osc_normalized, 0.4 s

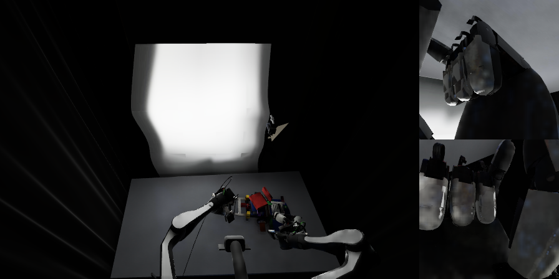R 403 -319 135, 92 26 -30, -10 88 46, 14, tips 31 95 73, 33 54 78, 25 75 10, 40 75 -2, 55 74 -17. L 507 -71 74, 64 -58 -50, 9 70 -71, 16, tips 35 -94 68, 35 -50 70, 16 -73 11, 31 -72 -3, 44 -72 -18. Camera -56 55 1193, 70 -2 -71, -4 -100 -2

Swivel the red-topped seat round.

[0.142, 0.195, 0.095, -0.089, -0.061, 0.074, 1.00, 0.004, -0.054, -0.017, -0.003, 0.045, -0.019, 0.000, 0.000, 0.000, 0.000, 0.000, 0.000, 0.000, 0.000, 0.000, 0.000, 0.000, 0.000, 0.000, 0.000, 0.000, 1.00, 0.000, 0.000, 0.000, 0.000, 0.000, 0.000, 0.000, 0.000, 0.000, 0.000, 0.000, 0.000, 0.000, 0.000, 0.000]
